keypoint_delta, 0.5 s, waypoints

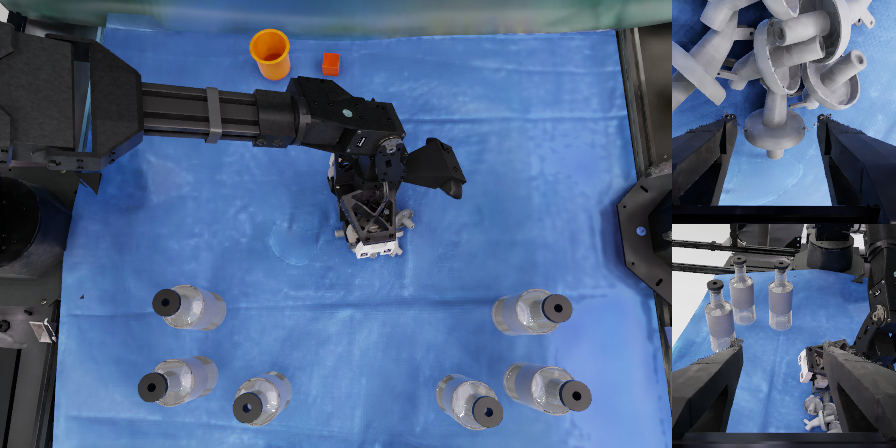R 238 344 100, -98 14 -12, -13 -1 99, 42. L -3 655 153, -17 94 -31, 24 -26 -93, 42. Camera 680, -3 97 24, 100 4 0

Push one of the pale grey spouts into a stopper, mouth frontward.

R500500500501501496499500505 L488491501490511539510489460
